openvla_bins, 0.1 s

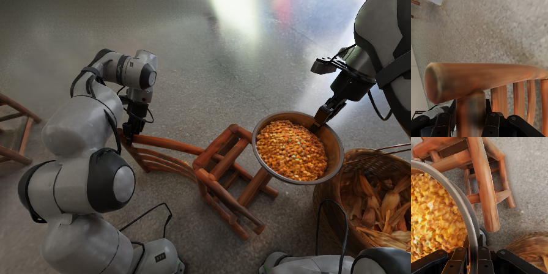R 321 -27 555, -25 72 65, 76 -27 59, 11. L -307 17 793, -27 92 29, 18 -25 95, 38. Camera 1003, -6 -52 -85

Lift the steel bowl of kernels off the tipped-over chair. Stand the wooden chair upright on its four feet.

128 128 128 127 128 128 0 128 128 128 128 128 128 0
